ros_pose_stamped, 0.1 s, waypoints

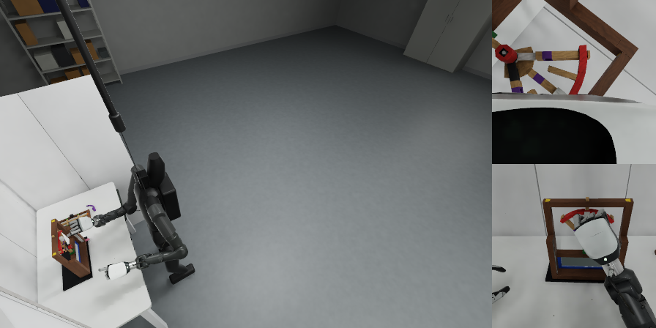R 527 16 308, 93 31 -21, -3 62 79, 0, tips -55 143 168, -51 164 163, -41 122 106, -58 127 97, -85 124 93. L 404 263 171, 65 -61 -44, 69 25 68, 43, tips -5 120 187, -5 184 181, 5 124 115, 24 130 113, 45 130 116. Camera -29 1224 1692, -37 -59 -72, -84 53 0
right_pose: {position: {x: 0.5269, y: 0.0159, z: 0.3081}, orientation: {x: 0.234, y: 0.741, z: 0.370, w: 0.509}}
right_gripper: {position: 0.0000}
right_thumb: {thumb_x: -0.0550, thumb_y: 0.1426, thumb_z: 0.1684}
right_index: {index_x: -0.0506, index_y: 0.1644, index_z: 0.1627}
right_middle: {middle_x: -0.0407, middle_y: 0.1219, middle_z: 0.1057}
right_ring: {ring_x: -0.0585, ring_y: 0.1272, ring_z: 0.0972}
right_little: {little_x: -0.0852, little_y: 0.1238, little_z: 0.0926}
left_pose: {position: {x: 0.4039, y: 0.2631, z: 0.1711}, orientation: {x: 0.612, y: 0.588, z: 0.027, w: 0.528}}
left_gripper: {position: 0.0433}
left_thumb: {thumb_x: -0.0052, thumb_y: 0.1201, thumb_z: 0.1875}
left_index: {index_x: -0.0055, index_y: 0.1838, index_z: 0.1813}
left_middle: {middle_x: 0.0047, middle_y: 0.1237, middle_z: 0.1146}
left_ring: {ring_x: 0.0235, ring_y: 0.1296, ring_z: 0.1127}
left_little: {little_x: 0.0446, little_y: 0.1303, little_z: 0.1165}

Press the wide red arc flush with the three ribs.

right_pose: {position: {x: 0.5270, y: 0.0165, z: 0.3071}, orientation: {x: 0.233, y: 0.742, z: 0.369, w: 0.508}}
right_thumb: {thumb_x: -0.0553, thumb_y: 0.1418, thumb_z: 0.1687}
right_index: {index_x: -0.0507, index_y: 0.1649, index_z: 0.1629}
left_pose: {position: {x: 0.4042, y: 0.2639, z: 0.1707}, orientation: {x: 0.611, y: 0.588, z: 0.030, w: 0.529}}
left_gripper: {position: 0.0493}
left_thumb: {thumb_x: -0.0053, thumb_y: 0.1220, thumb_z: 0.1870}
left_index: {index_x: -0.0055, index_y: 0.1820, index_z: 0.1811}
